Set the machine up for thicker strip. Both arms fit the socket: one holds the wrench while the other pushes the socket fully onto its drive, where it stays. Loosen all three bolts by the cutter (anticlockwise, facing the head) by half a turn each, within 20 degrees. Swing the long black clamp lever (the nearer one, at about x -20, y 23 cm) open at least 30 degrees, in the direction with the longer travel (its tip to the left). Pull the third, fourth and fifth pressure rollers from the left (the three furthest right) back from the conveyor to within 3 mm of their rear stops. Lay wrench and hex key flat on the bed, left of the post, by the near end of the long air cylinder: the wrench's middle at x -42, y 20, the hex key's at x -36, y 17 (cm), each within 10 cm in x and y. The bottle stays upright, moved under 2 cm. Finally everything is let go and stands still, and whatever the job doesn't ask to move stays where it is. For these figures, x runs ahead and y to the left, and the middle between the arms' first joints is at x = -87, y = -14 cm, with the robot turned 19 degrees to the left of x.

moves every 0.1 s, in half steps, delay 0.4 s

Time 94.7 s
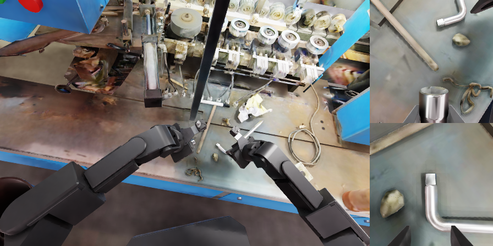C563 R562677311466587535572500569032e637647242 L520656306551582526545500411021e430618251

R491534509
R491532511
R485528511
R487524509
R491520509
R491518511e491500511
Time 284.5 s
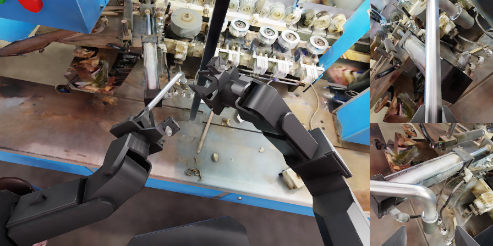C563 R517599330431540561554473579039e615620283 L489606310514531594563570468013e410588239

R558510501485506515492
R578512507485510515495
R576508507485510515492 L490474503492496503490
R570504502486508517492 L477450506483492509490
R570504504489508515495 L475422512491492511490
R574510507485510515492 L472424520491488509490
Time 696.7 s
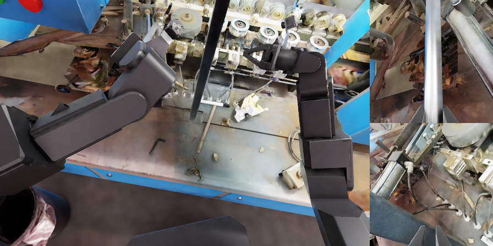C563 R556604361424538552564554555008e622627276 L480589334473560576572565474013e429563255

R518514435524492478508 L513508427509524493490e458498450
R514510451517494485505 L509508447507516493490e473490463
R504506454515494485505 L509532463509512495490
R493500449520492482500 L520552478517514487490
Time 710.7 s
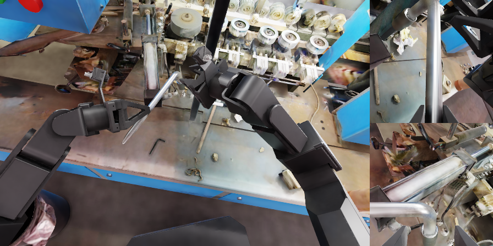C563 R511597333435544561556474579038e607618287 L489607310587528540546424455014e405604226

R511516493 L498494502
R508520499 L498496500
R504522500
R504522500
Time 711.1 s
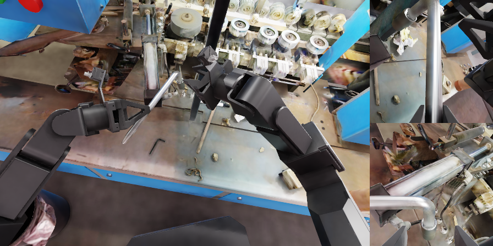C563 R513596331435544561556474579038e609618286 L489606310587528540546424454014e405604226

R504522500
R504522500
R504520502
R502520502
R502518500
R502514500
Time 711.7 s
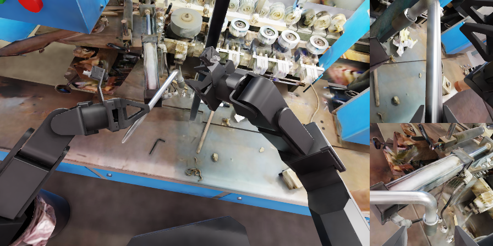C563 R514595331435544561556474579038e609617286 L489606311587528541546424454014e405604226

R502506502
hold
hold
R528506501493504507493
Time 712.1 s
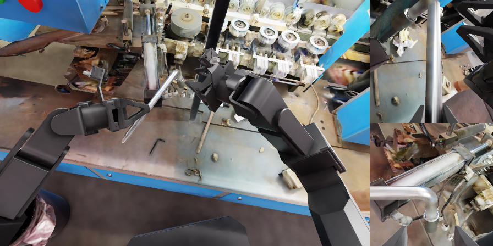C563 R514597331435545561556475579038e610618286 L489606311587528541546424454014e405604226

R558510501489506513493
R576512505489510515500
R576504503488510517492 L506488499498490502490e504518498
R569498496488506519492 L510478497495480506490e504514500
R570500498490506517495 L525466486500482504490
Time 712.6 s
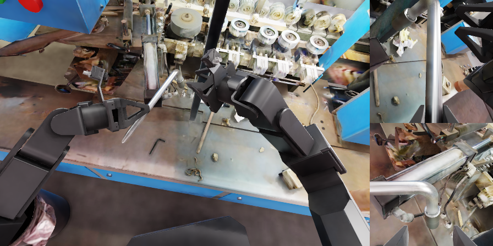C563 R517599331434547559557480579034e612619284 L489606311587528541546424454014e405604226

R574502501488508517492 L540464477497488506490
R572504498488508517492 L538460481497486508490
R568502498491510515500 L533458485497488506490e519510532
R570504502488510517494 L536462483497488506490e528520541
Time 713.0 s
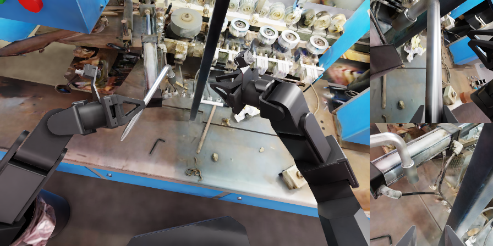C563 R532602332433546558563495577023e623624277 L486604312580532551553423464014e405605226

R570500504486508519494 L539462489500482504490
R564502508489508515500 L533470487497486506490
R556502523486512517500 L530460499499486506490
R551504535480512522500 L531464509497480506490e552498571
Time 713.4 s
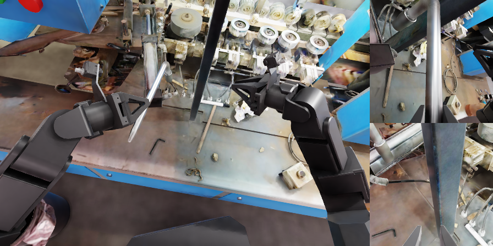C563 R546604332431544557567511573013e632628268 L489598311570539560562425477014e406603229

R543504556474514526500 L536466523497478506490e565500582
R532502567474516526500 L543466534500480502490
R509494577476514526492e451510536 L532480551500482502490
R485478579478510526492e435504552 L513492573500480502490
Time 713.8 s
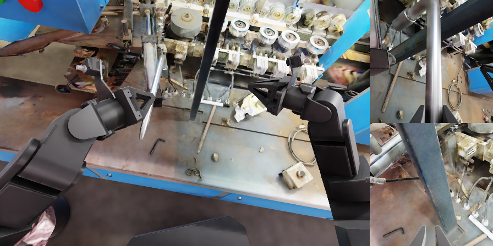C563 R556604333428540556568526569007e637630263 L491593311557545569568427491014e412602238

R482472563486506521500 L505512561494484501490
R485474561486506519500 L506514563496484502490
R484480569482508520500 L508506571500484502490
R480476566484508521500 L512506565498486502490
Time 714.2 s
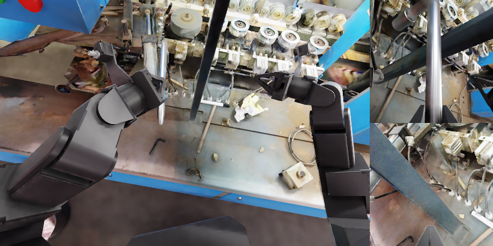C563 R561606344427540556568549555000e634632264 L497587318546545577570428500014e423601251

R472478564484506521500 L510510567498488504490
R474482570482508520500 L505510575497490506490
R476480564484508519500 L504510565498492504490
R465478559484506519500 L500512564497494506490
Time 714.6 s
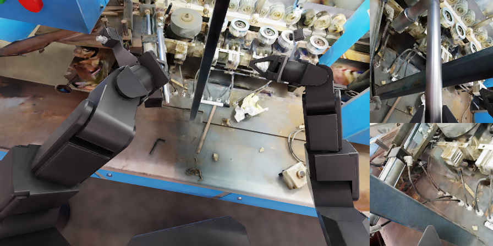C563 R559604355425537555564563545000e625630272 L497588330537546581569428509014e429600257

R460484565482506520500 L500516568499498508490
R459482557484504517500 L498514562497498508490
R453484550484504517500 L495516558497502510490
R449486552484506517500 L492518564501506512490
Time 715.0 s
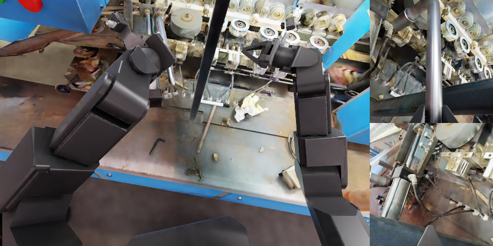C563 R554604366423535554557575534000e616627279 L498588342533546583569429512014e434597261

R446488547487504515500 L491516559501504512490
R436488542487502515500 L487520559497504512490
R436490544485504515500 L493520560497508512490
R434490542485502515500 L492516562499506512490e532480519
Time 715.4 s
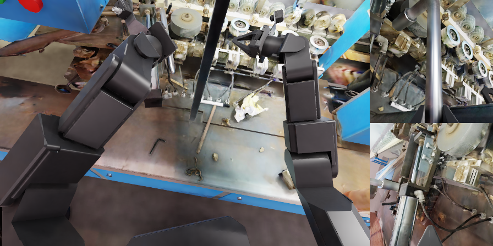C563 R548603376422533553550583522000e607622285 L499590353534547582572431509014e437593263

R428490540487502515500 L488518561499506512490e536484519
R434492542485504515500 L490522561497506510490
R436494538485502513500 L487518557499504512490
R456492524489502509500 L488510539499500508490
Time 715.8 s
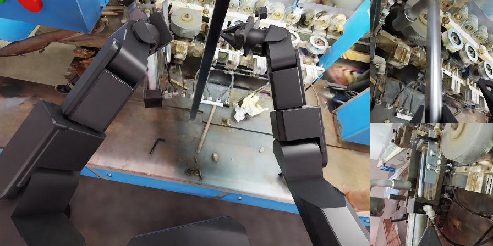C563 R537604384421531552543589512000e596616290 L497592364537548580577436503014e440588265

R479490510494500503500 L489514535499500508490
R494492503 L497514534499504508490
R494486503 L501514536497502508490
R494476503 L497514530497500508490
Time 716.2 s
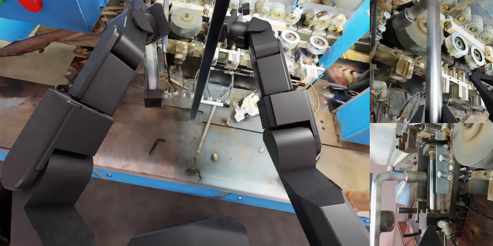C563 R526605391419529551536593504000e587608294 L496594374539550578580440499014e446585269

R494474503 L494512524499498506490
R496478502 L494512518
R496490500 L499512516
R496502500 L503510516
